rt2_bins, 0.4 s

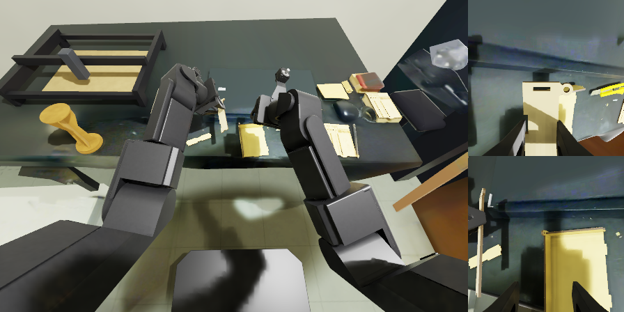R 593 -50 136, 55 36 -76, 7 -92 -39, 40. L 661 69 103, 24 -55 -80, 12 -80 59, 23. Base. Camera 213 29 546, 52 -1 -86, -2 -100 0

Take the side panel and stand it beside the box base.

0 127 140 131 135 129 130 153 130 105 130 108 125 124 222 128 128 128
